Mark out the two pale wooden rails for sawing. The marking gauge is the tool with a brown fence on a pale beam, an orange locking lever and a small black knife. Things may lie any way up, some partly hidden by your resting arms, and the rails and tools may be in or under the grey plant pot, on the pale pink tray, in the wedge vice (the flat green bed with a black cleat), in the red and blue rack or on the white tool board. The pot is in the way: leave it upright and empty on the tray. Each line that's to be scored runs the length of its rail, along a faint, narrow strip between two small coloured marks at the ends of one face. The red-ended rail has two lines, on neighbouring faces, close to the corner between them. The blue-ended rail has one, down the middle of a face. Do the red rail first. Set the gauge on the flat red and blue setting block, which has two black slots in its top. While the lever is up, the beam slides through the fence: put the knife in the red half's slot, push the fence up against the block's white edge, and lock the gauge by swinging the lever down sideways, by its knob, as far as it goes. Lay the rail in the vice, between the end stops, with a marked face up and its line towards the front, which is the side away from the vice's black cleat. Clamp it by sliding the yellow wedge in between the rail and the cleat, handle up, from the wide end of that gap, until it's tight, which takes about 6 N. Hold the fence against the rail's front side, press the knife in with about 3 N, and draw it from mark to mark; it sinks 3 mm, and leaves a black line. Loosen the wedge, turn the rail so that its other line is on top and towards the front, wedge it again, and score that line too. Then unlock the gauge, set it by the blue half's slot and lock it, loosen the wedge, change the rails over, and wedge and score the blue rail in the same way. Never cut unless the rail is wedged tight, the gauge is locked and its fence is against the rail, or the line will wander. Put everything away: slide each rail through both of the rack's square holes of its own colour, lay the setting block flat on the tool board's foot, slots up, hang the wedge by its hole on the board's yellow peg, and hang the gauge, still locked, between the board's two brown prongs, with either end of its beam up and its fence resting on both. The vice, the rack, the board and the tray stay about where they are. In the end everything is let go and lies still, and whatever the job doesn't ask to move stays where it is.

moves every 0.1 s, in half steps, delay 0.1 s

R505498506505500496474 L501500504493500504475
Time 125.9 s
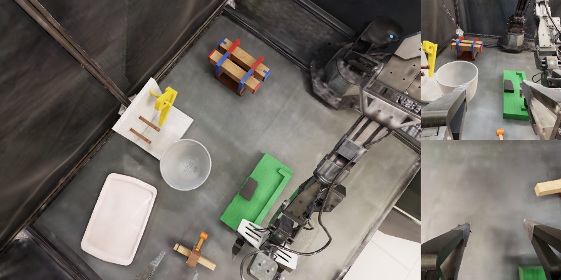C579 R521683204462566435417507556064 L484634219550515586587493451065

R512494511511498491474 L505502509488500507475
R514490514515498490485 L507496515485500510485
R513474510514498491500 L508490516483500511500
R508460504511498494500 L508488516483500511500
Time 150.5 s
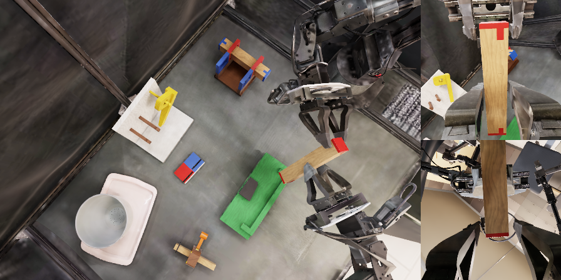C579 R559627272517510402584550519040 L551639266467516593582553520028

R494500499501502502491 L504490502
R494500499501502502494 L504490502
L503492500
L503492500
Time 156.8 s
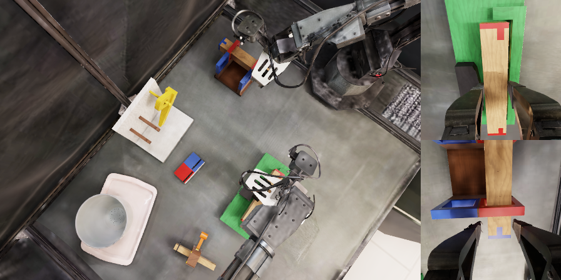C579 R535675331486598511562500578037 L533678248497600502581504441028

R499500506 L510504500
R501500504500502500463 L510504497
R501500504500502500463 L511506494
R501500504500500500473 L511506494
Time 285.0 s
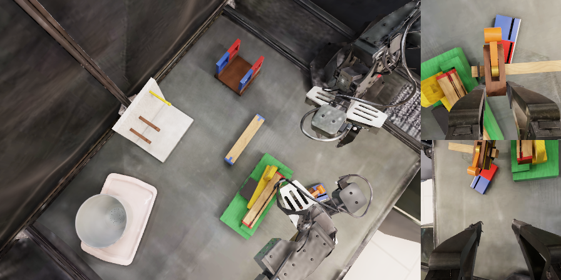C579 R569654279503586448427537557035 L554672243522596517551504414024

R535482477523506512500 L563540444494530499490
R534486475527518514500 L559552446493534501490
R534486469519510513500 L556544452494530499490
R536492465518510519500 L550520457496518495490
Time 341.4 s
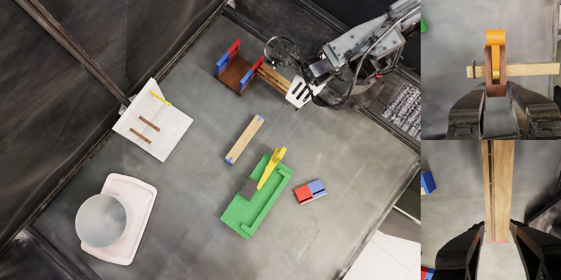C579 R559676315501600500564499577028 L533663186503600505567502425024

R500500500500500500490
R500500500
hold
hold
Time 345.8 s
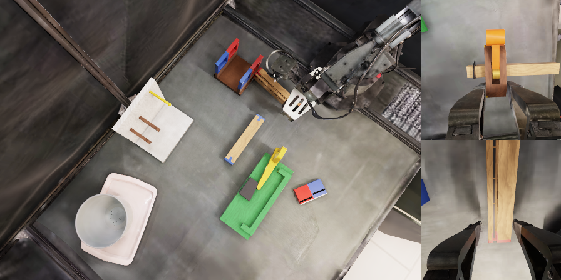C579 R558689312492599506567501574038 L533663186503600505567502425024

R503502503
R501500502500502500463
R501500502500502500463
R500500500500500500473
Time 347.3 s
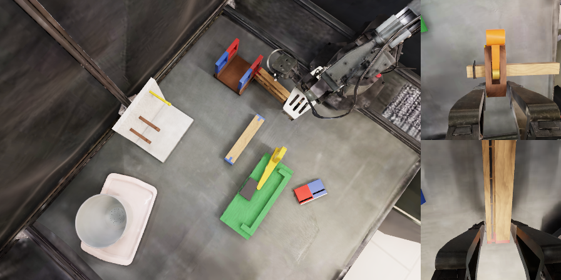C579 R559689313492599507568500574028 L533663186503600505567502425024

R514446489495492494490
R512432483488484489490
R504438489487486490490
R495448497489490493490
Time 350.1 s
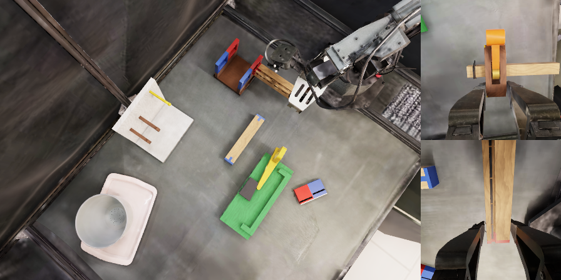C579 R559675314499600500560500580028 L533663186503600505567502425024

R487500513
R485498513
R485498513
R485500513
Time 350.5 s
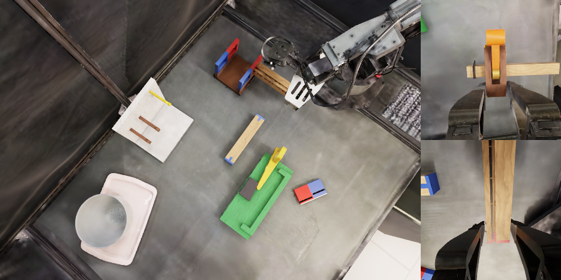C579 R557675315499600500560500580028 L533663186503600505567502425024

R489500509
R488500510
R485500510
R485498513
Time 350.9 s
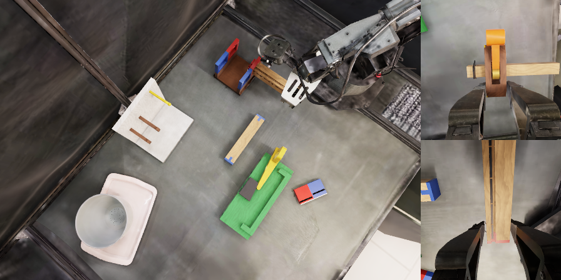C579 R555676317499600501560500580028 L533663186503600505567502425024

R486498511
R486500511
R486500511
R485498513
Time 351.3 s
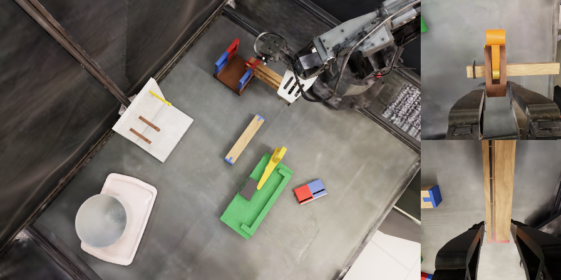C579 R553676318499600501560500580028 L533663186503600505567502425024

R483498511
R485500513
R485498513
R485498513
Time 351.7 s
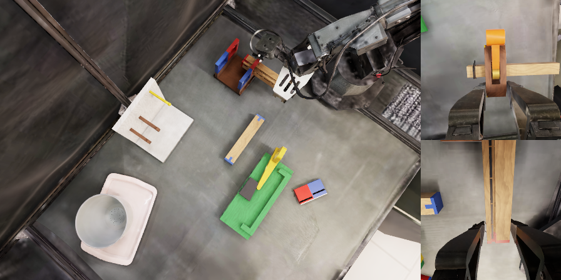C579 R551676320499600501560500580028 L533663186503600505567502425024

R486498511
R485498510
R486500511
R485498513
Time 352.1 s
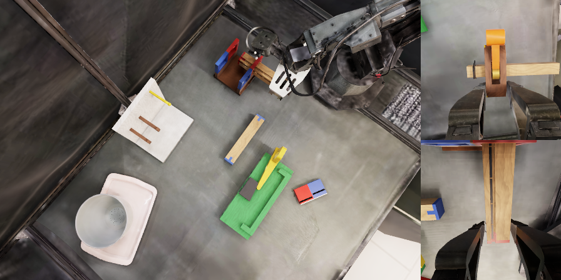C579 R549676322499600501560500580028 L533663186503600505567502425024

R485498513
R486498511
R485498513
R485498513
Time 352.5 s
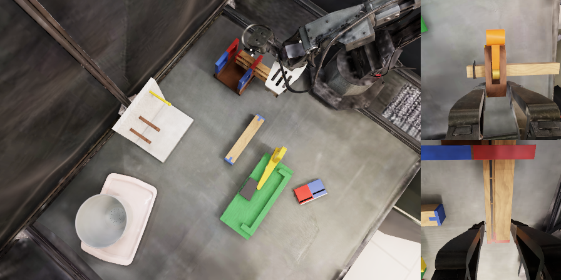C579 R546676324500600501560500580028 L533663186503600505567502425024

R485498513
R491498508
R494498505
hold
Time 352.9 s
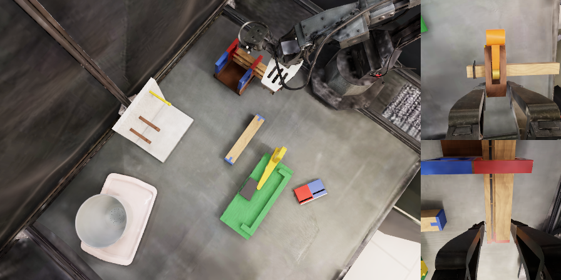C579 R545676325500600501560500580028 L533663186503600505567502425024

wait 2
R497498503
R497496503498504501490
R497498505
R495498507
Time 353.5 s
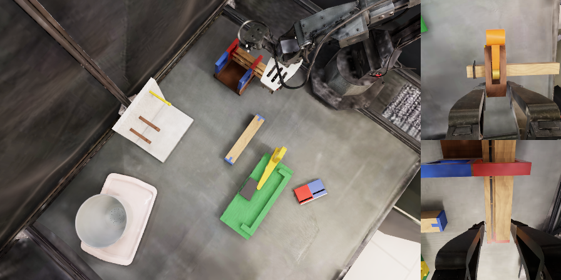C579 R544675325499600500561500579028 L533663186503600505567502425024

R491498508
R486498509
R489500509
R489500509
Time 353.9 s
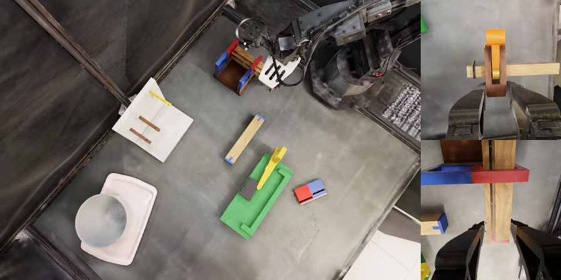C579 R543675326499600500561501579028 L533663186503600505567502425024

R486498509
R486498509
R486498509
R485498510
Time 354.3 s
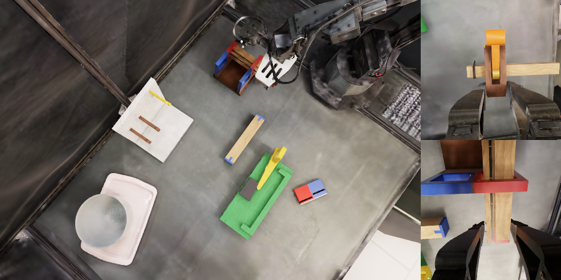C579 R541675328500600500561501579028 L533663186503600505567502425024

R488500510
R486500511
R486500511
R486500511
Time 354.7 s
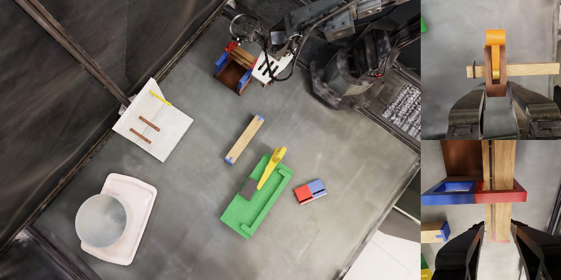C579 R539675329499600500561501579028 L533663186503600505567502425024

R486500511
R486502511
R486502511
R491500508
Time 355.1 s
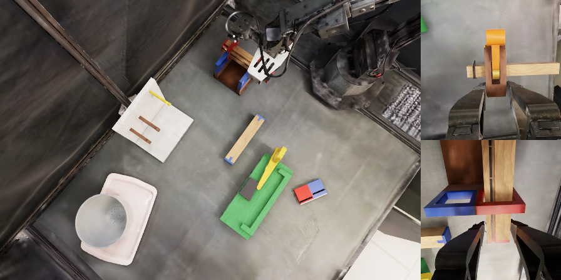C579 R537676331499600500561501579028 L533663186503600505567502425024

R495500504
R498500501500500500514
R498498501501500502508
R500500500500500500506
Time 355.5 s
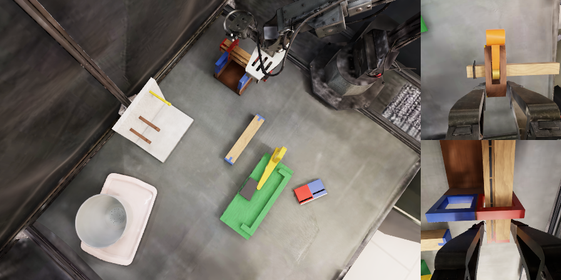C579 R536676332499600500561501579032 L533663186503600505567502425024

hold
hold
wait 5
R500468500
R500436500
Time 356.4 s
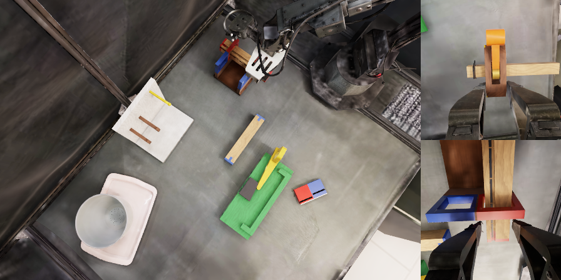C579 R536675332499600500561501579036 L533663186503600505567502425024

R498428491501484502516
R496438483501468502516
R493458469501456502510
R491470461500452500500
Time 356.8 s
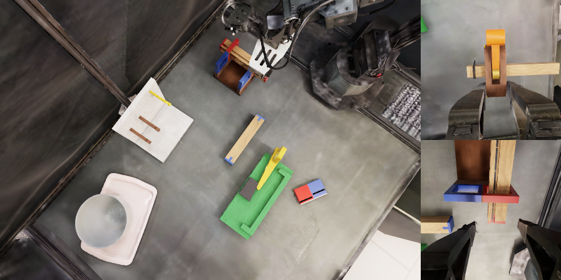C579 R535665331499600500552500585050 L533663186503600505567502425024

R489482452498452501500
R487488446498452501500
R486496442500452500500
R486498439500454500500
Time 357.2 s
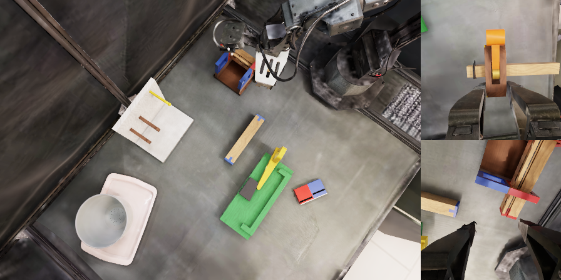C579 R533662323499600500525500597051 L533663186503600505567502425024

R486502439500454500500
R485506437500452500500
R485508437500452500500
R484510436500452500500
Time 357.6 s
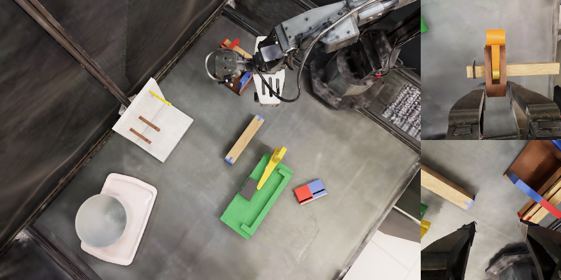C579 R531662313500600500497500600051 L533663186503600505567502425024

R484514436498454501500
R484516436500454503500
R485518437498454501500
R485518437498452501500
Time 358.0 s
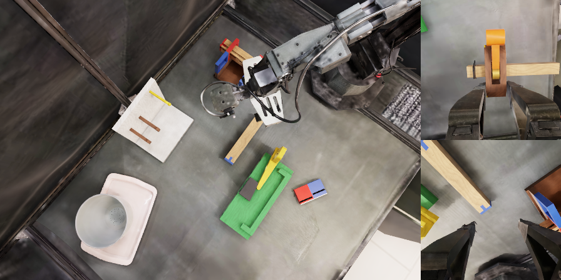C579 R528665303500600500468500595051 L533663186503600505567502425024

R486522439498452501500
R488524440498454501500
R494516458498470501500
R495516465498474501500
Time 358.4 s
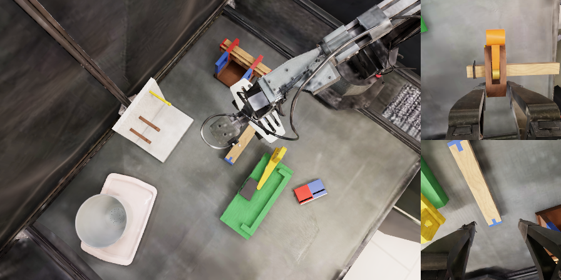C579 R525669295500600500443500582051 L533663186503600505567502425024

R495518468498474501500
R493518467498472501500
R497510474498482501500
R499510480498484501500
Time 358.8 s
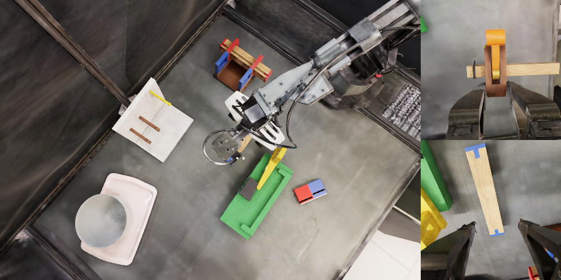C579 R524672290500600500432500573051 L533663186503600505567502425024

R500510484498484501500
R500512484498484501500
R500512484498484501500
R500514484498484501500
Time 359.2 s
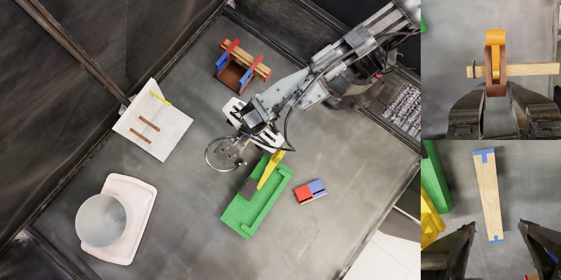C579 R523675289500600500426500567051 L533663186503600505567502425024

R501514486498484501500
R503508487498488501500
R505504491498494501500
R506502492
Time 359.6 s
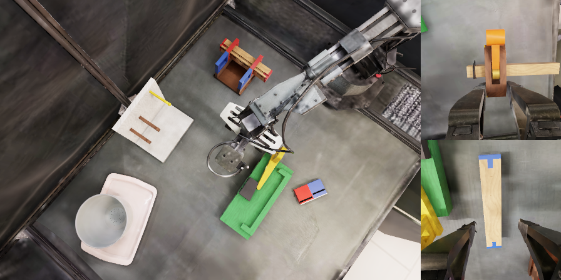C579 R523677287499600500421500561051 L533663186503600505567502425024

R506500495
R507500496
R507500496
R507502496
R507502496
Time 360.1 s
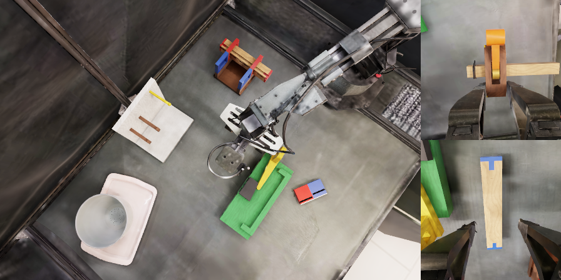C579 R523677287499600499420500560051 L533663186503600505567502425024

R504500499
hold
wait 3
R498516501
R497530500
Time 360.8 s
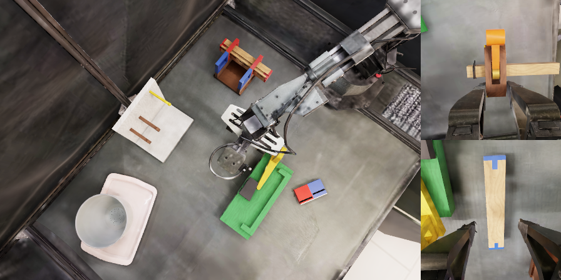C579 R523677286499600499420500560051 L533663186503600505567502425024

R498538501
R501534502
R501532502
R501528502
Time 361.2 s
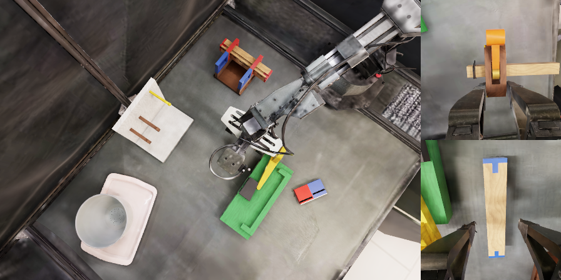C579 R523682286498600498420500560051 L533663186503600505567502425024

R501528502
R501524502
R503526503
R503526503
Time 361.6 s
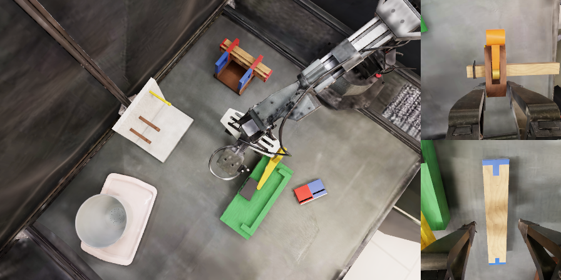C579 R523685286498600498420500560051 L533663186503600505567502425024

R503520503
R503514503
R503510503
R503510503502500496486
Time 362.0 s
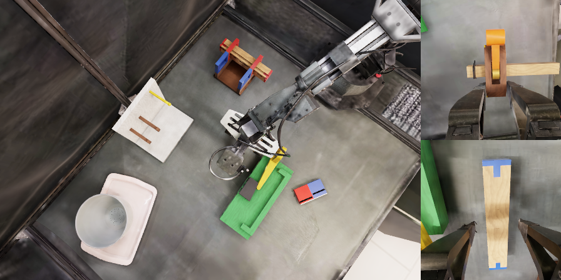C579 R523687286498600498420500560051 L533663186503600505567502425024

R501504502500500497486
R500502500500500497491
hold
hold
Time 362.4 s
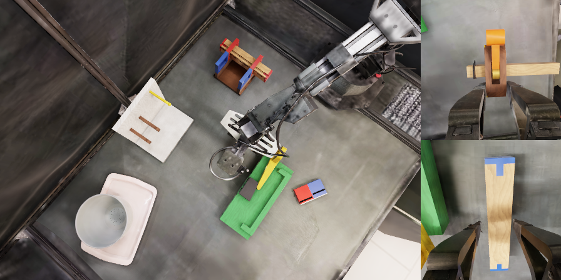C579 R524688286500600499420501560038 L533663186503600505567502425024

R496496498
R494496499
R496498498500500503463
R496498498500500503463
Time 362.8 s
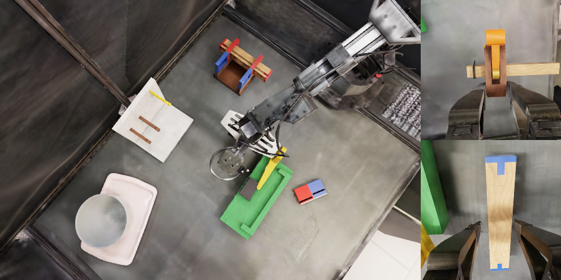C579 R524688286501600499420501560033 L533663186503600505567502425024

R497498500500500500473
R496498498500500503473
R497500500500502500473
hold
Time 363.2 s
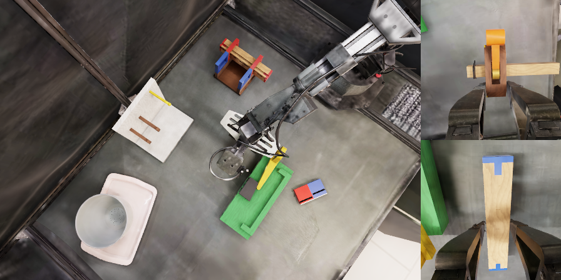C579 R523688286500600499420501559028 L533663186503600505567502425024

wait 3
R492464494
R483430485498500501490
R466416458
R451414434497500505490
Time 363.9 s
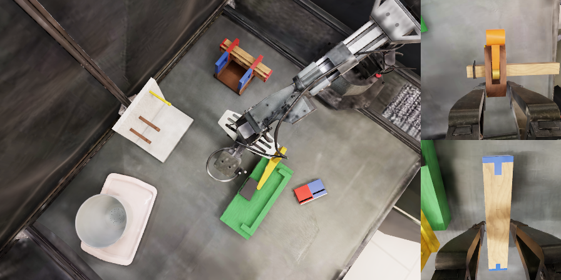C579 R521682285501600500420501560028 L533663186503600505567502425024

R451430424
R459448425
R464456431498496501490
R479460427
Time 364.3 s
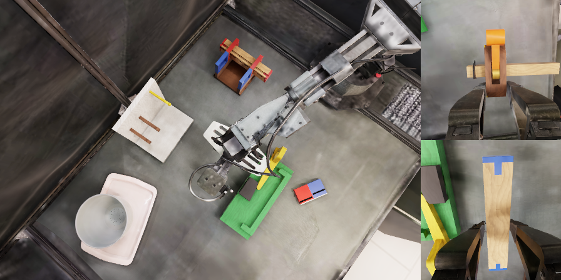C579 R512671274499600498421500561028 L533663186503600505567502425024

R491462422497498503490
R502466426
R527476429497496503490
R548484435
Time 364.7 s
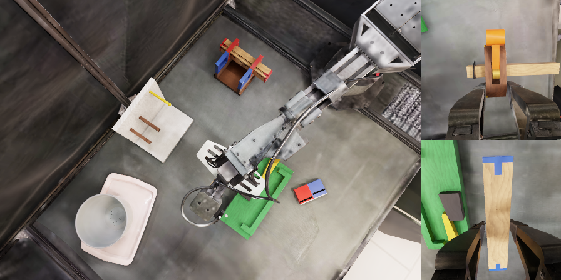C579 R510666262499600498421500561028 L533663186503600505567502425024

R556488442
R561488442498496504490
R565490444497496505490
R560488451495496504490
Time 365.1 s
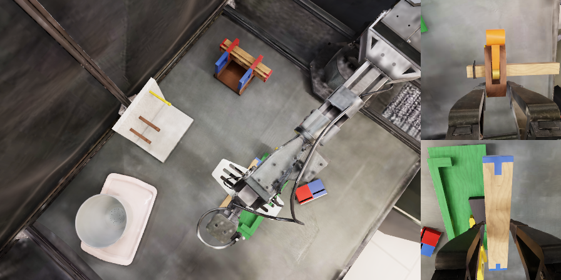C579 R519665252498600497421500561028 L533663186503600505567502425024

R556504464
R545514479
R538518487
R528510493
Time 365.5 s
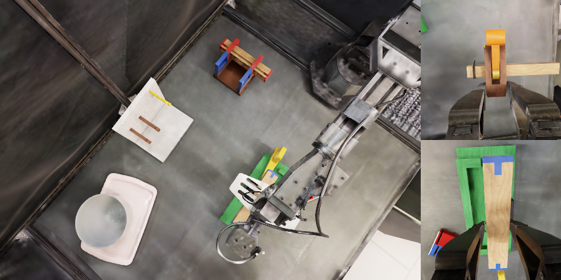C579 R527668246498600496420500560028 L533663186503600505567502425024

R523510497
R519508498
R517508499
R516506500
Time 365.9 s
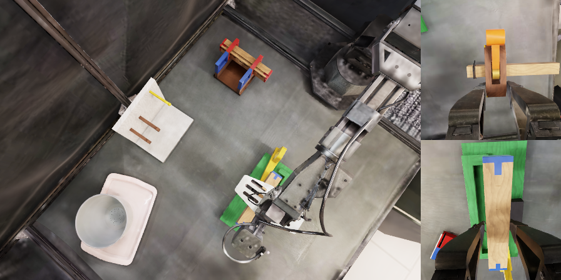C579 R529672245497600496420500560028 L533663186503600505567502425024

R516506500
R516506500
R516506500
R516502500
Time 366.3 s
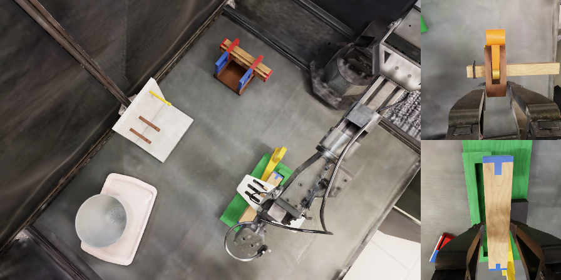C579 R531674246497600496420500560028 L533663186503600505567502425024

R513498500
R510494500
R508494501
R508492501
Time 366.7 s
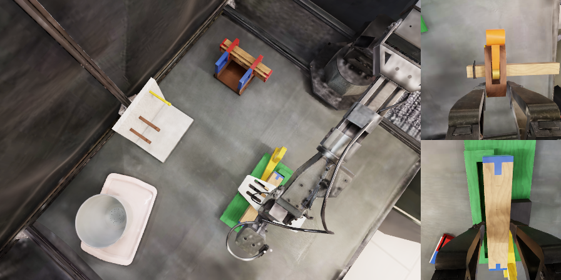C579 R531675245497600496420500560028 L533663186503600505567502425024

R507492499
R507492499
R504496499
R502496499
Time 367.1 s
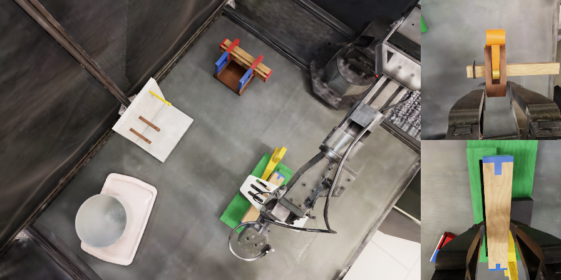C579 R532675245497600496420500560028 L533663186503600505567502425024

hold
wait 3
R501506502
R504514505501502502490
R503516503
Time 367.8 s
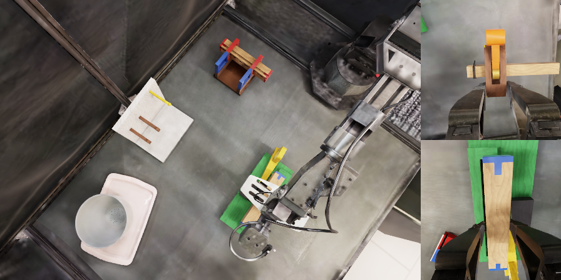C579 R532675246497600495420500560028 L533663186503600505567502425024

R501516502
R501516502
R501516502
R504516505
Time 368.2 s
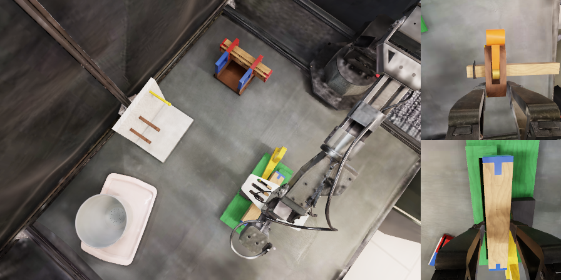C579 R533677246496600495420499560028 L533663186503600505567502425024

R508516506
R512514508
R512510508
R509506505
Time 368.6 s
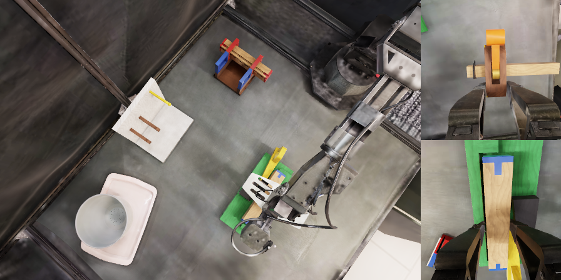C579 R534679247496600496420499560028 L533663186503600505567502425024

R510508502
R510510502
R510512502
R507512502
